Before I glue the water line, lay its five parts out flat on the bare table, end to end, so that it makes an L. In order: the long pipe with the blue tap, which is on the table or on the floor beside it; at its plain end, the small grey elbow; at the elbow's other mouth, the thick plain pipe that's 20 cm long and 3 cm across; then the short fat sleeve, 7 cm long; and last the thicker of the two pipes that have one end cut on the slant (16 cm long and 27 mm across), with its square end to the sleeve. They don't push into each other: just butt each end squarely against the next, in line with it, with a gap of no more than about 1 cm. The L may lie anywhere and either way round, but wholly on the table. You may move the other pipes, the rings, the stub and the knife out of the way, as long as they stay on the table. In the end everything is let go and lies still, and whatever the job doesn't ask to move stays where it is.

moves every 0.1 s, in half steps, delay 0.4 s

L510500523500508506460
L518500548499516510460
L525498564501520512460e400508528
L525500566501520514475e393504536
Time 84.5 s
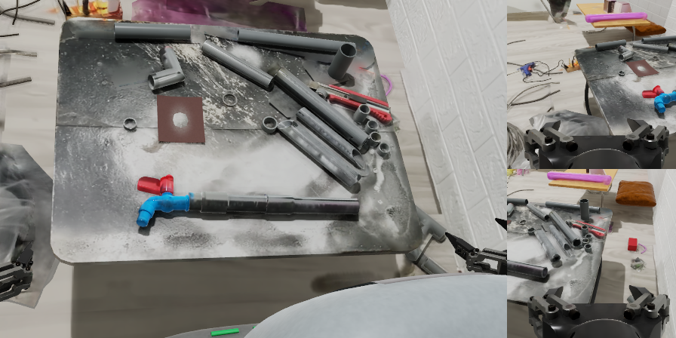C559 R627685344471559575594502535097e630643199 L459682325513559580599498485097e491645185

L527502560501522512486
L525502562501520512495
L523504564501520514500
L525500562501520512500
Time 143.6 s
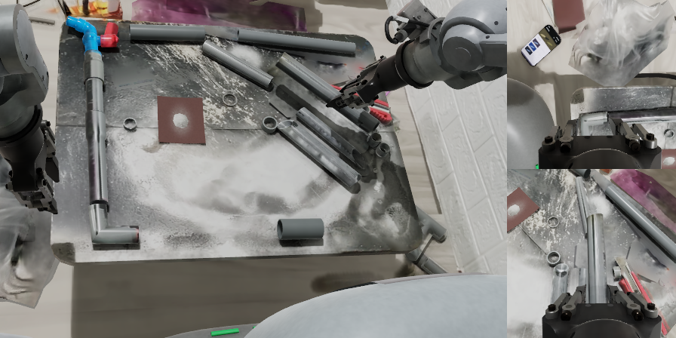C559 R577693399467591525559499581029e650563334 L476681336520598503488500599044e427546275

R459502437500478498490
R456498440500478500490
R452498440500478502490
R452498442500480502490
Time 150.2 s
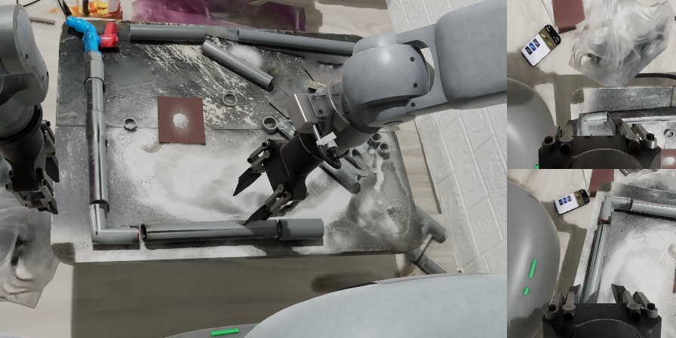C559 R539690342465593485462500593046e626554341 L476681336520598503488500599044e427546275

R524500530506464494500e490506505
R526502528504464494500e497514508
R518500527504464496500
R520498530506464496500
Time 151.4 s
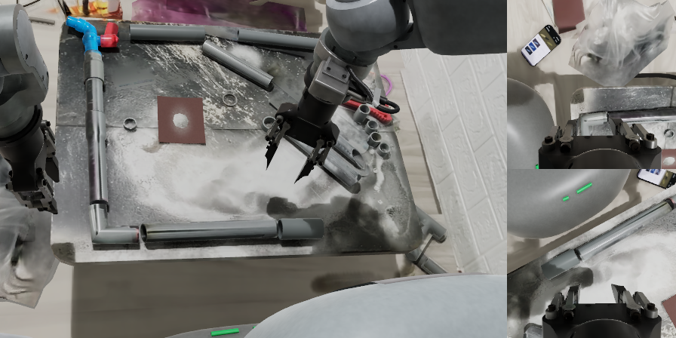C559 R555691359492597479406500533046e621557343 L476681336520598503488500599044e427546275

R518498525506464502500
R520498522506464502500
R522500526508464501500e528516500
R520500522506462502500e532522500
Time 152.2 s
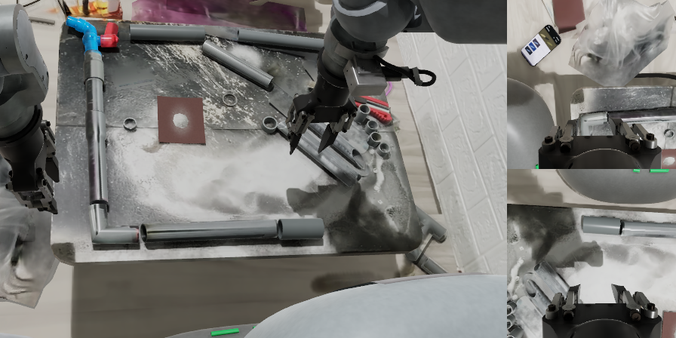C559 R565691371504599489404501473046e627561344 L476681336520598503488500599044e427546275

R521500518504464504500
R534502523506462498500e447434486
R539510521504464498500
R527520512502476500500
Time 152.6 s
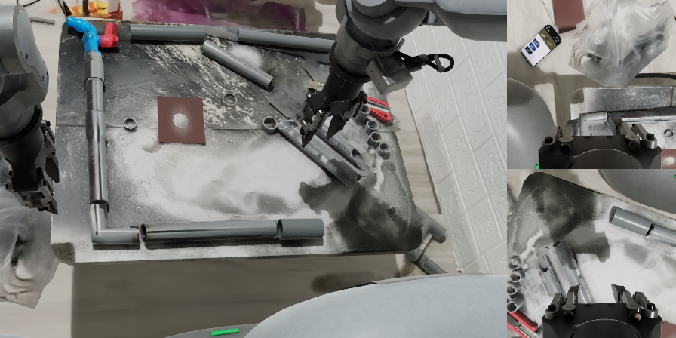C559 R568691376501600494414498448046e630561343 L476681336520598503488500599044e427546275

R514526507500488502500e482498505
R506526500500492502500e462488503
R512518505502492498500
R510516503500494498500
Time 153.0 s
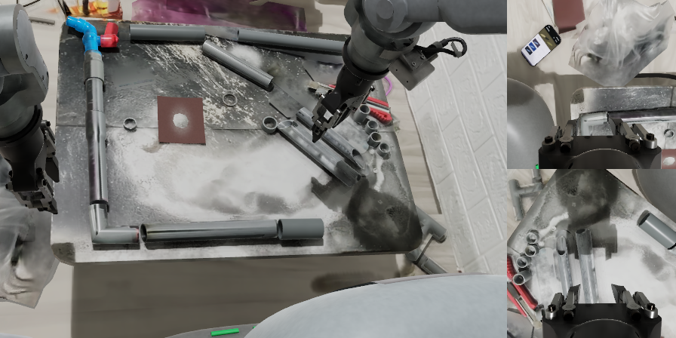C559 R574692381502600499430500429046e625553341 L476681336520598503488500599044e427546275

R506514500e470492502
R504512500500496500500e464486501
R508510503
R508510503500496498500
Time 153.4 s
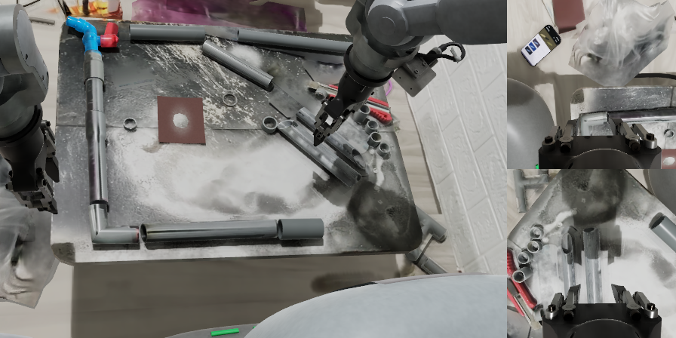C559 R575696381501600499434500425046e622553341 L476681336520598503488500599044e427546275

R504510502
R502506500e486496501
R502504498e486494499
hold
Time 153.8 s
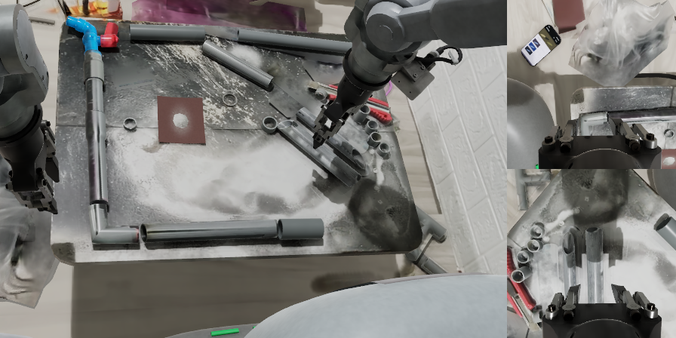C559 R575699382501600500436500423046e618552342 L476681336520598503488500599044e427546275

hold
hold
hold
R502516496
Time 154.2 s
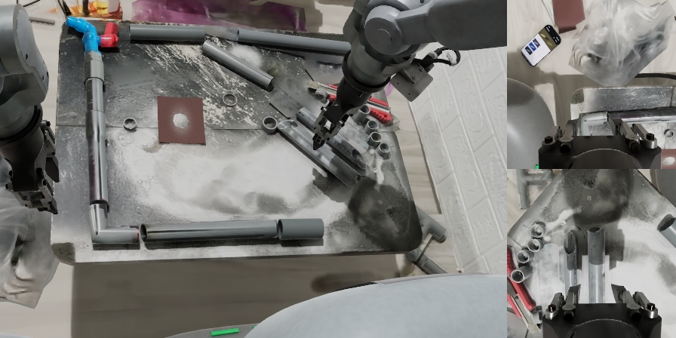C559 R576700382501600500436500423046e616553342 L476681336520598503488500599044e427546275

R503532492
R505538492
R502532496
R502524502
R502518500
R502510502500498500468
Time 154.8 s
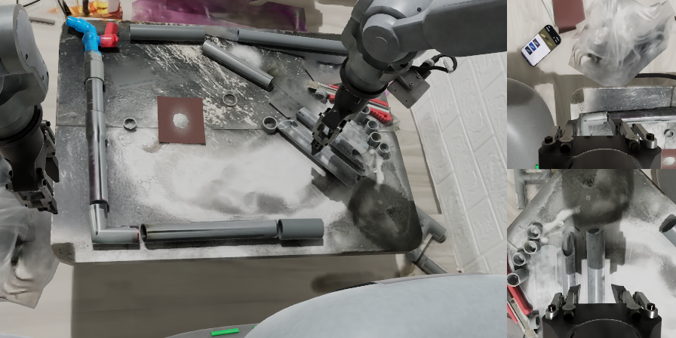C559 R576704381501600499436500423046e616554343 L476681336520598503488500599044e427546275

R502504500500498500468
R502502500500500500478
R502502500500500500489
R502502500500500500489
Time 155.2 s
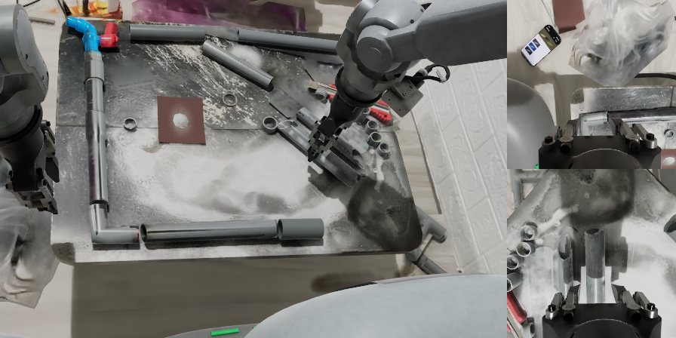C559 R576708381501600499436500423042e615558345 L476681336520598503488500599044e427546275

R502502500500500500489
R502474500
R502444500
R502418498502512500490
R503412488500524500490
R508440481500530500490
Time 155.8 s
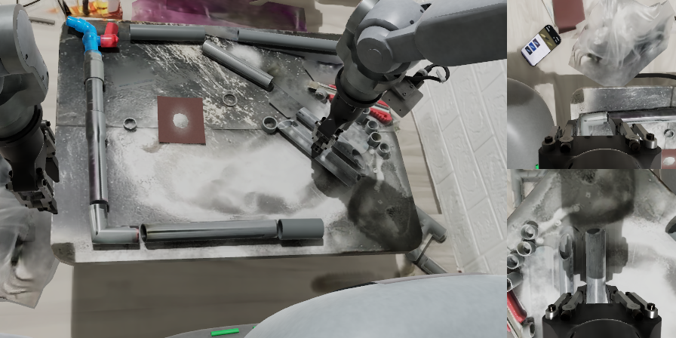C559 R576708381501600499437500423026e615557344 L476681336520598503488500599044e427546275

R510472481500534500490
R514494473498536500490
R514498479500536500490
R516500479500536500490
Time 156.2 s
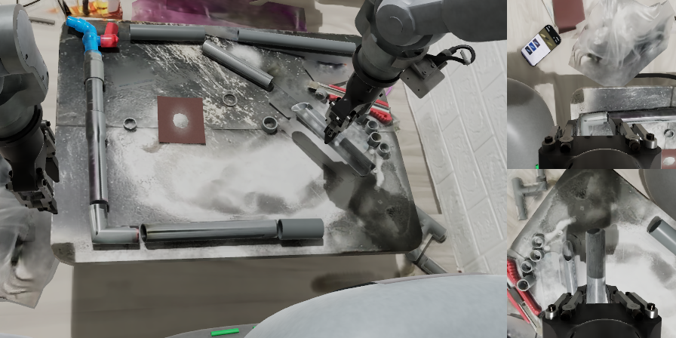C559 R577693380501600499428500431026e618547339 L476681336520598503488500599044e427546275

R516500477500538498490
R516498477500538498490
R514498477500536500490e533502494
R516500479500536500490e542506495
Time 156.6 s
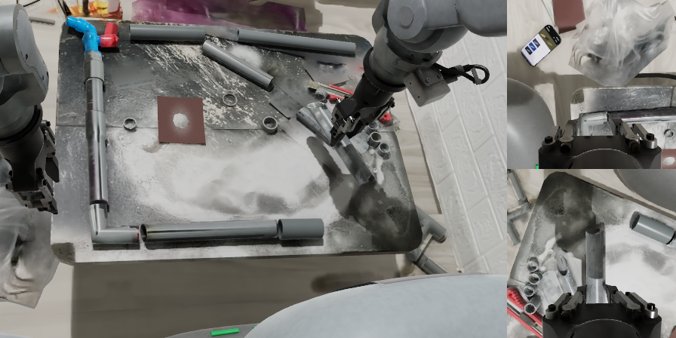C559 R579691376500600499412499453026e619543336 L476681336520598503488500599044e427546275

R508500477498536502490
R508498477498536500490
R512496479500538500490
R514498477500538500490e533504492
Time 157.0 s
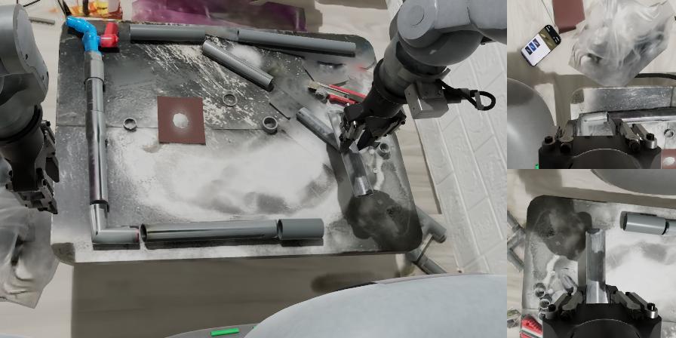C559 R583691371500600500401500484026e622541334 L476681336520598503488500599044e427546275

R514500477500536500490e539506493
R506500476500536502490
R508498477500536502490
R510498477500536500490
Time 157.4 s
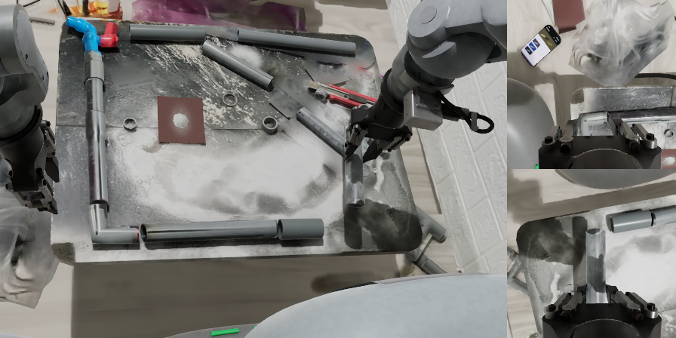C559 R586691367501600500401501512026e626541333 L476681336520598503488500599044e427546275

R512498477498538500490
R512498477498538500490e533508490
R514498479500536500490e537510491
R506500476500536502490
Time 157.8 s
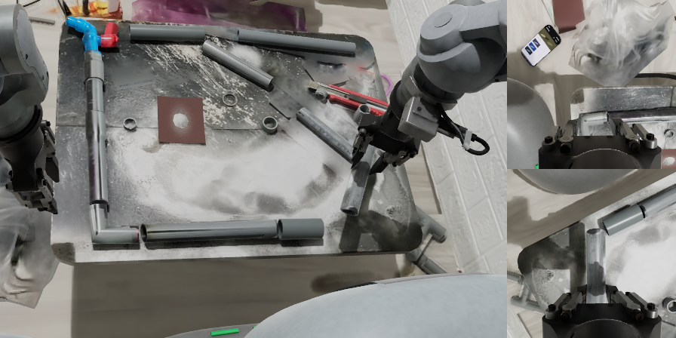C559 R588691363500600500408500539026e632542331 L476681336520598503488500599044e427546275

R508498477500538502490
R508496479500538502490
R508498479500536502490
R508498479500536502490
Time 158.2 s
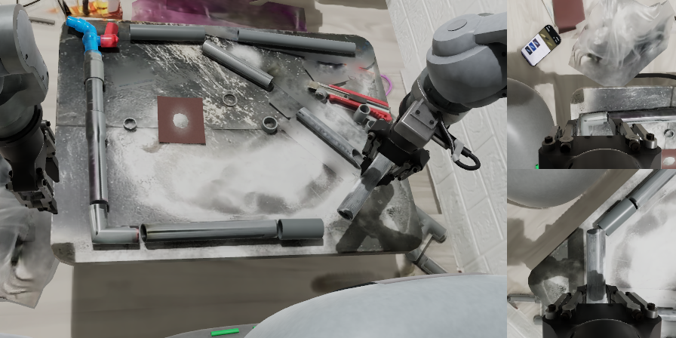C559 R590691359500600500420500560026e637542330 L476681336520598503488500599044e427546275

R508498479500536502490e537514487
R508498479500536500490e535514487
R506498478500538502490
R506502478500536502490
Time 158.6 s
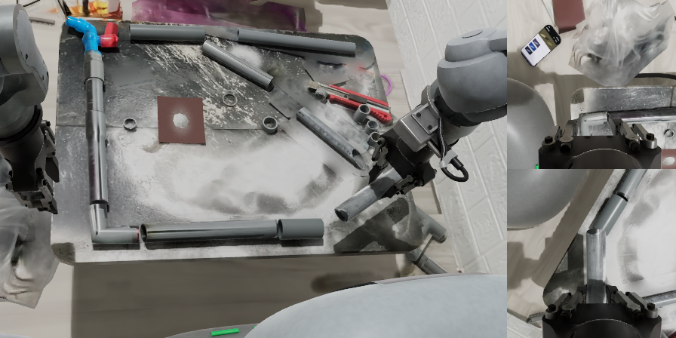C559 R593691354500600500443500582026e643544327 L476681336520598503488500599044e427546275

R506504478500538502490e511500493
R501516482500526502490e490496503
R507522490500512500490
R505524492498508500490
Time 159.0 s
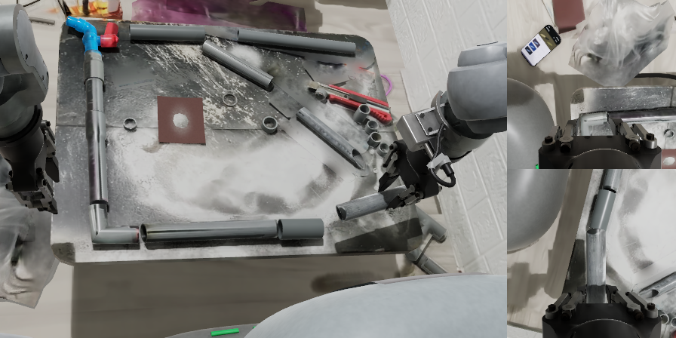C559 R596691351500600500465500594026e648546326 L476681336520598503488500599044e427546275

R502520494500506500490e469492516
R500514498500506500490e457480515
R506510498
R504510500500504498490
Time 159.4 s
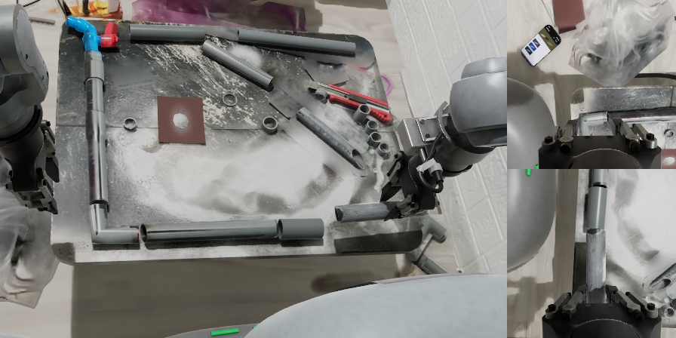C559 R597694348499600500481500598026e648547326 L476681336520598503488500599044e427546275

R500512498e463486511
R498510498500504500490e453480510
R506508502
R504504502
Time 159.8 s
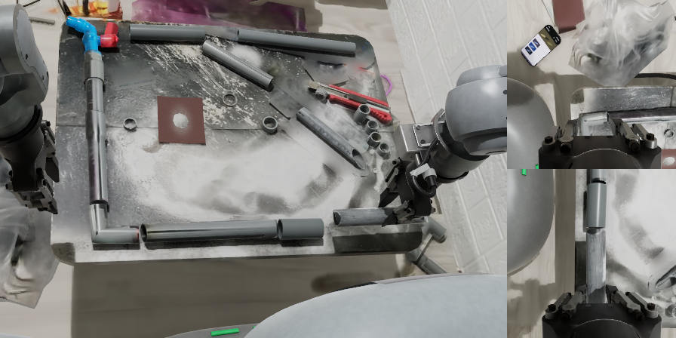C559 R597698347499600500486500599026e642545329 L476681336520598503488500599044e427546275

Re488494501
Re488492501
hold
R498498502
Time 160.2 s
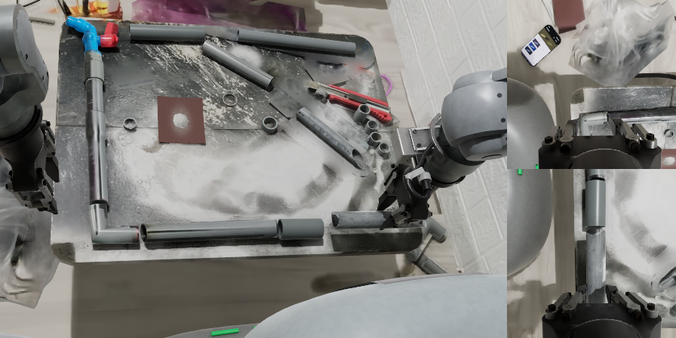C559 R597699347500600500488500599026e638544330 L476681336520598503488500599044e427546275

R496498502
hold
hold
hold
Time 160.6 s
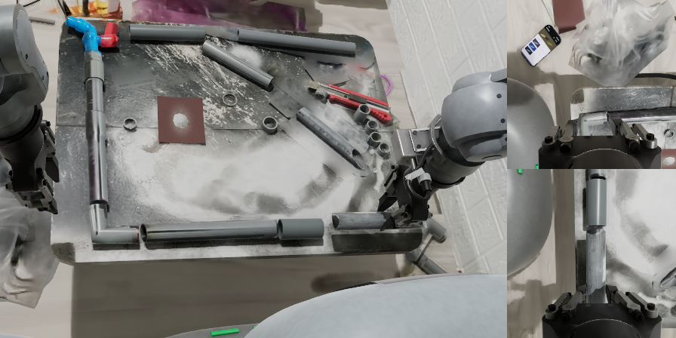C559 R597700347500600500488500599026e636544331 L476681336520598503488500599044e427546275

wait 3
R500514500
R500526500
R500530498
R500524500e469504516
R500518500e463498513
R508516501
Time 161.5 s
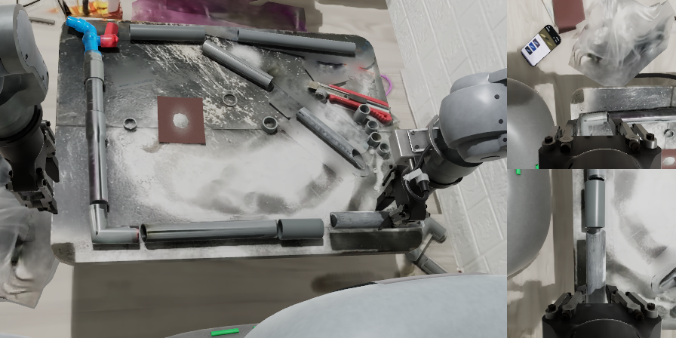C559 R597701347499600500488500599026e636544331 L476681336520598503488500599044e427546275

R506514500
R504510500
R500508500e479498506
R496508498e473496508
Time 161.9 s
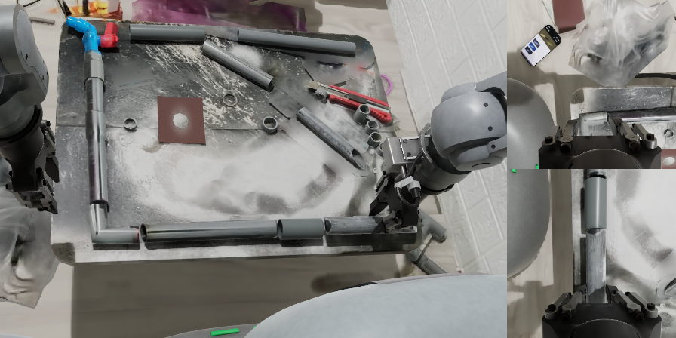C559 R596706347499600500487500599026e631546335 L476681336520598503488500599044e427546275

R498508498
R500506498
R500504500
R500502500502500500520
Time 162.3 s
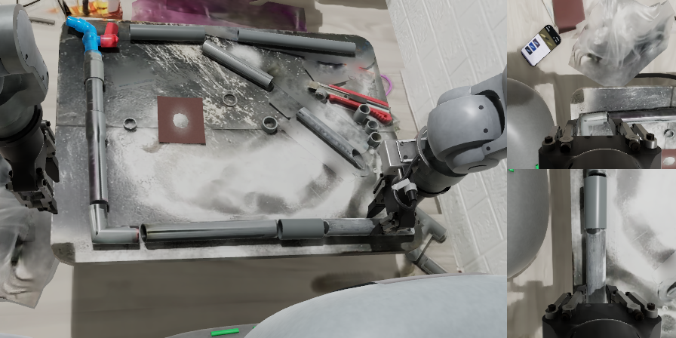C559 R596707347499600500488500599026e629547336 L476681336520598503488500599044e427546275

R502502500500500500520
R502502496498500500515
hold
hold
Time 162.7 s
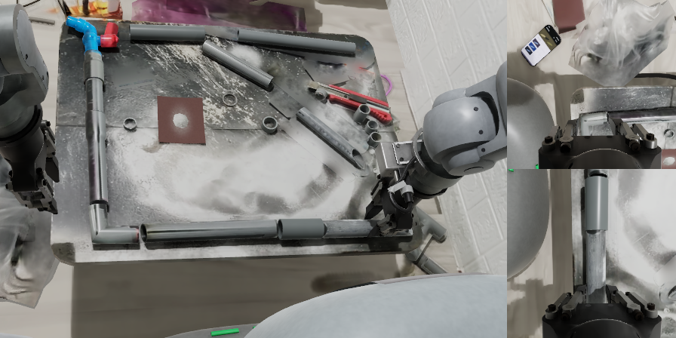C559 R595708347499600500488500599028e627547337 L476681336520598503488500599044e427546275

hold
hold
hold
hold
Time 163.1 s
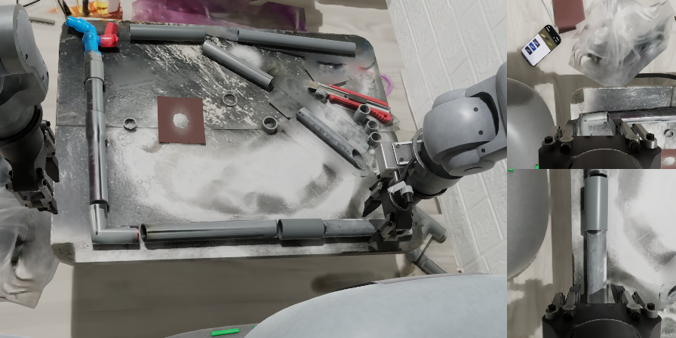C559 R595708347499600500487500599044e627545335 L476681336520598503488500599044e427546275

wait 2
R500474500
R500448500
R500418506
R500404506
R499398518502500500540
R498400524502502500540
R499442518502502500540
R497482510502500500521
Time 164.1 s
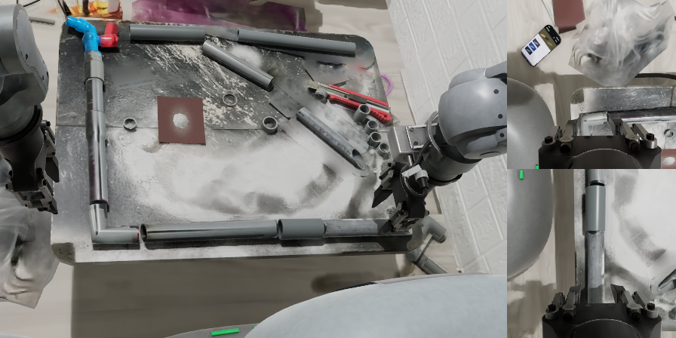C559 R595693347499600500487500599044e629536328 L476681336520598503488500599044e427546275

R498500498498500500510
hold
hold
hold
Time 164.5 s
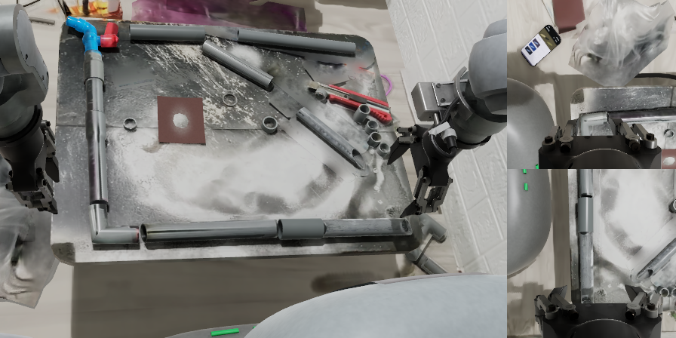C559 R595681351499600501488499599090e630527318 L476681336520598503488500599044e427546275

hold
hold
hold
hold
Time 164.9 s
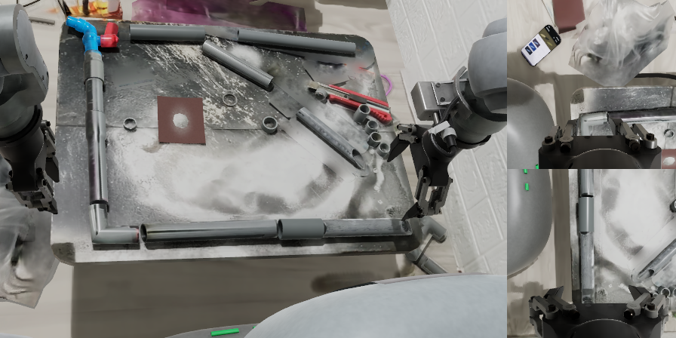C559 R595681351499600500488500599096e630527318 L476681336520598503488500599044e427546275

hold
hold
hold
hold
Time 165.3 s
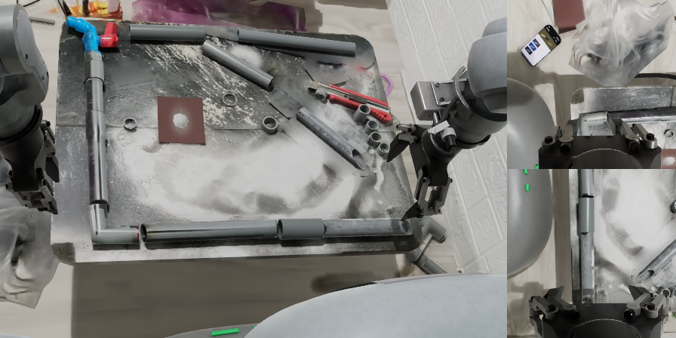C559 R595681350499600500488500599096e630527318 L476681336520598503488500599044e427546275

hold
hold
hold
hold
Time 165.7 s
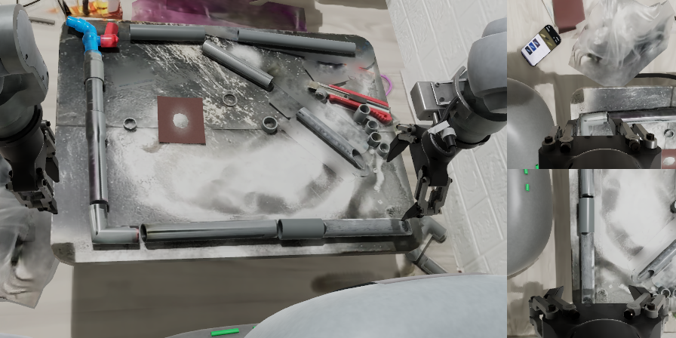C559 R595681350499600500488500599096e630527318 L476681336520598503488500599044e427546275

hold
hold
hold
hold
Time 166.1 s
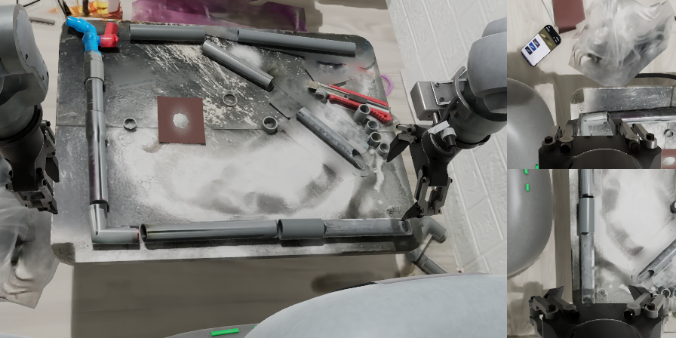C559 R595681350499600500488500599096e630527318 L476681336520598503488500599044e427546275

done
